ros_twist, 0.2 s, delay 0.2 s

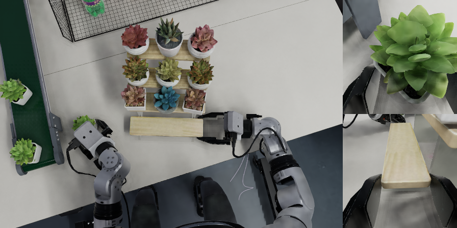R 279 -71 39, 19 96 -19, 98 -19 -1, 51. L 323 236 14, 68 49 -54, 58 -82 -1, 60. Camera 144 29 825, 23 -3 -97, -14 -99 0

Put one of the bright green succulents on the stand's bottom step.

right_twist: {linear: {x: 0.000, y: 0.000, z: 0.000}, angular: {x: 0.00, y: 0.00, z: 0.00}}
right_gripper: {position: 0.009}
left_twist: {linear: {x: -0.002, y: -0.001, z: 0.001}, angular: {x: 0.00, y: 0.00, z: 0.00}}
left_gripper: {position: 0.019}
